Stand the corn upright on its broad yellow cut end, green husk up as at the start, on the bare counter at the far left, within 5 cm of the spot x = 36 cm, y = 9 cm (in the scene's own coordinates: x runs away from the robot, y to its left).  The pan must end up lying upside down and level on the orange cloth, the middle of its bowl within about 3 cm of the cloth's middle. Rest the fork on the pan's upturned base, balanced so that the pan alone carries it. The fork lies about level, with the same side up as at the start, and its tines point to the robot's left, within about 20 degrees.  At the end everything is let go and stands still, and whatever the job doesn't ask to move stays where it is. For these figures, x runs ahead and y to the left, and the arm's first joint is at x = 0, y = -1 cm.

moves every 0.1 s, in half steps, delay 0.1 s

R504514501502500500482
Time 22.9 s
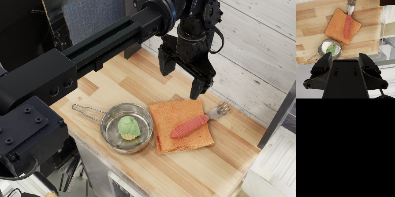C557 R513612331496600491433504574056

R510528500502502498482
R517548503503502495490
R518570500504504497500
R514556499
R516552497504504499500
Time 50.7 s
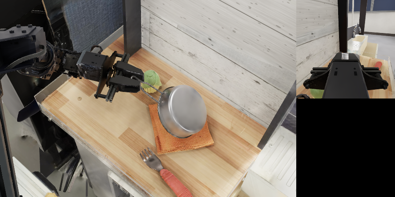C557 R498626341596501473527500596015

R477558507505500525490
R473566508506498529490
R475562509508498527487
R477560509508500527487
R483552506507500523487
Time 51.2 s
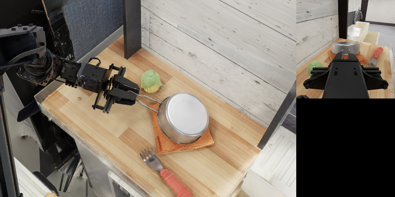C557 R495637341595518473527502596014

R487544505506500519490
R489540504506500517490
R489536504505500515490
R490532502505500513490
R490532502505500513490
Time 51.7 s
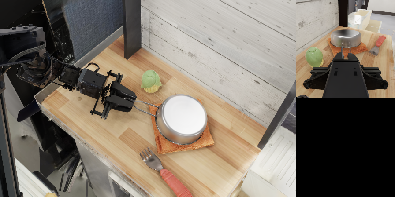C557 R493643342593526474526502597014

R490528502502500512490
R491526504504500511490
R490528502505502513490
R490524502504502509518
R492518502504502507518
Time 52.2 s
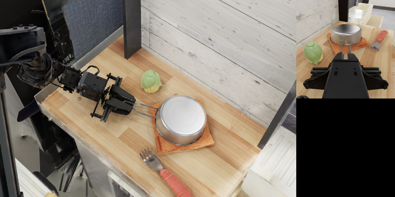C557 R493646342592531475526502597015

R495512503503500505513
R495510503
R495510503
R495510503
R495506503
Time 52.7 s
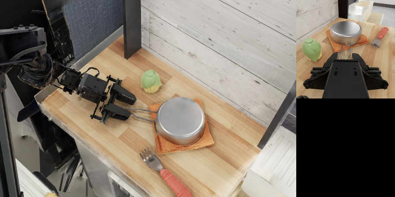C557 R492647342591534475526502597030

R496504501
hold
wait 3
R496484501502500510500
R494468501504500518500
R494448499508500527500
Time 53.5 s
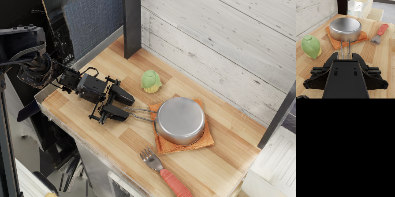C557 R491647342589539475526502596030

R495436497513504534500
R508444480517510533500
R519458465519514531500
R534476448518518529509
R541488443520520529509
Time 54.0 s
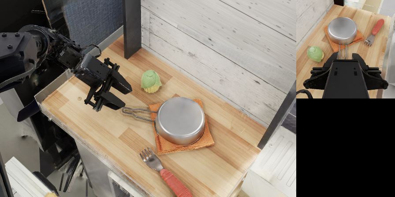C557 R491637340572566478531498595032

R544494438518524527505
R546496436516524527500
R546498436518524527500
R546498434517526525500
R545498432517526525500
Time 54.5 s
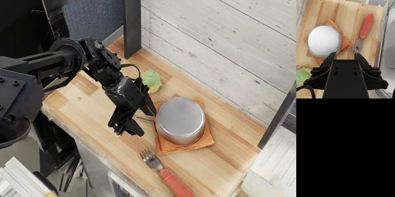C557 R500636326548586480548494588038

R544498434517524525500
R531498453509518514500
R527498460509516513500
R522502459509514516500
R526502456507516515500
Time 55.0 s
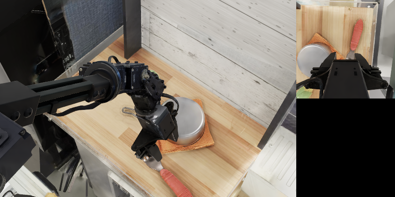C557 R508637316528595485560495580038

R519500465506512509500
R515500472506510507500
R511500475504508509500
R511500475504508507500
R510500480503508505500
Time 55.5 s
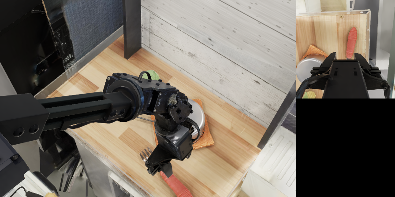C557 R511637310517598489567497574038

R511500482503506505500
R511500482503504505500
R508500480503506505500
R505500485501506504500
R502500489
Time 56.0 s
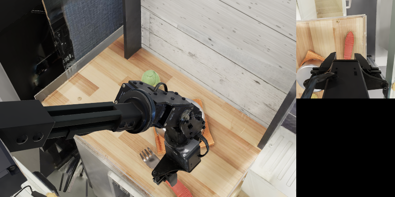C557 R513637306512599491570498571038

R498502492
R499500494
R499500494
R499500494
R501500496
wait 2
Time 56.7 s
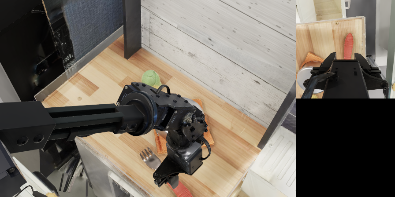C557 R514637306512599491571498571038

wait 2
R498510498503502505500
R498520498506506509500
R497536496509514514500
R495550497512518520500
R496556493507512515500
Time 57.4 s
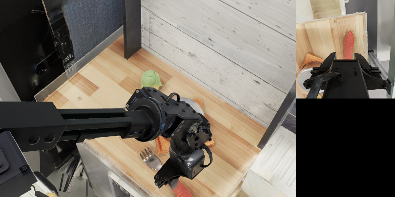C557 R513641306504600498575498567038

R498556492502506508500
R495540495499504504491
R495526497498502502491
R498512498500500500466
R498506498500500500470
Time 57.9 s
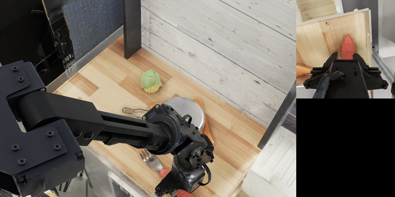C557 R513650305499600500577501563021

R498502498500500500481
R498502500500500500481
R498504500500500500481
R498486498
R498470500
R496442503
R499414504
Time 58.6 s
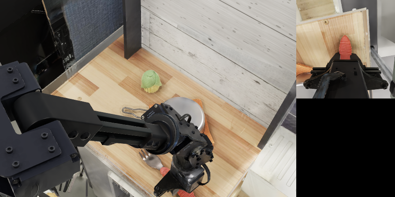C557 R511647305496600499577504563021

R503416505
R506426507
R505456503
R504480501
R502492500
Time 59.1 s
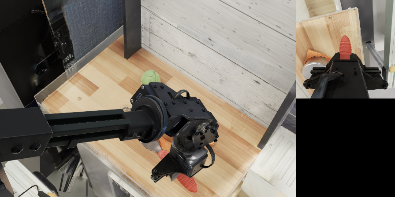C557 R512634306497600501578502562021

R502494500
R502494500
R502494500
R500494500
hold
hold
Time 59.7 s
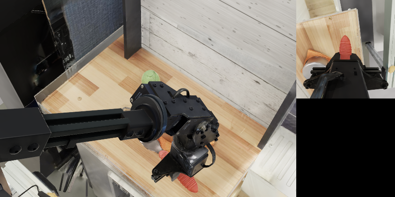C557 R512633305497600500578502562021

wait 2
R504502520
R506506540500496500490
R505508562500488500490
R502514571498488502490
R503516575498488502490
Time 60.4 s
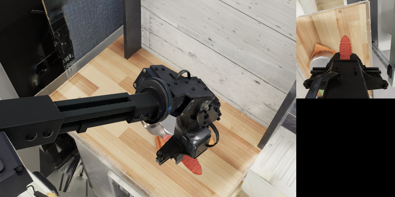C557 R514632316499600501576500565021

R499512545496490503490
R499514545496492503490
R504512558498492502490
R503514563500490502490
R500514551498492502490
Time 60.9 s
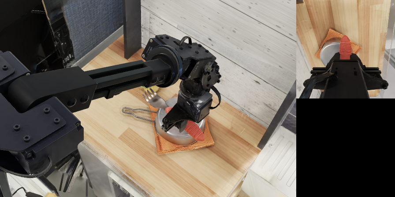C557 R515634328499600501572500569021

R499522533
R496530521
R499530515500496500490
R500524512
R500520512
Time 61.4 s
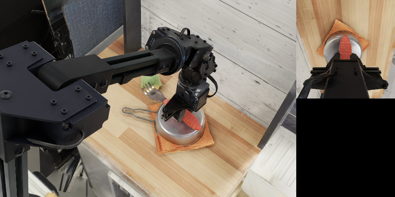C557 R515639334497600498570503571020

R500518512
R500514508
R499514506
R501516504
R500518502
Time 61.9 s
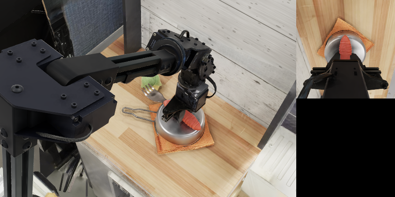C557 R515641336498600499569503572020

R498512502500500500517
R498510502500500502517
R498510502500500502513
R498508500
R498506502
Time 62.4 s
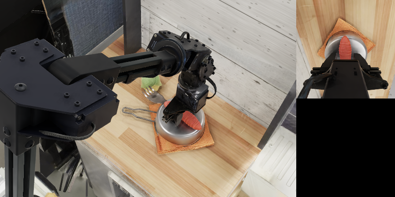C557 R515642336498600499569502572035

R498508502
R498506500
R500504502
R498504500
hold
R500488500
R500472500
R498446500
R498420500
